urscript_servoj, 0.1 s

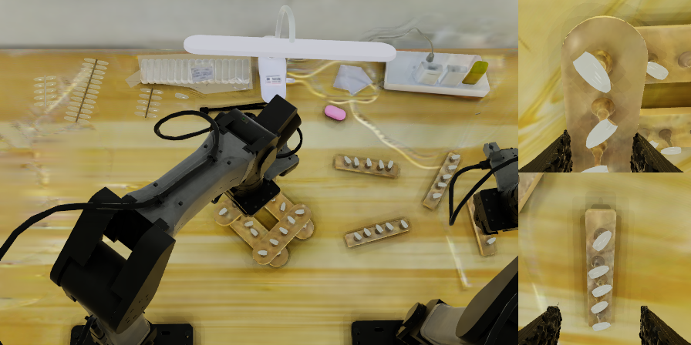R joints -37 87 52 -55 -1 -46, 197 -374 61, 2 0 -100, 15 -99 0, 52. L joints -38 103 69 -59 0 11, 242 44 50, -4 3 -100, -75 -66 1, 37. Camera 1 22 967, 30 0 -96, -1 -100 0
servoj([-0.6403, 1.5150, 0.9120, -0.9514, -0.0135, -0.7948]) # right
rq_move(115) # right
servoj([-0.6579, 1.8020, 1.2118, -1.0266, 0.0017, 0.1860]) # left
rq_move(156) # left

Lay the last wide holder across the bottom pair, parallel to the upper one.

servoj([-0.6439, 1.5263, 0.9082, -0.9649, -0.0051, -0.8081]) # right
rq_move(118) # right
servoj([-0.6933, 1.7709, 1.2453, -1.0499, 0.0009, 0.0896]) # left
rq_move(184) # left
